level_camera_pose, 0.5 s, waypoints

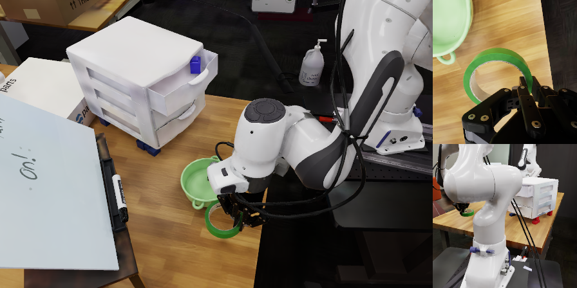R 58 691 353, -8 99 -12, 86 1 -52, 13. Camera 789, 0 74 67, 100 0 0
R514673338492599488586501448013

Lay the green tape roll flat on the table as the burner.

R510685324493599488586499448000
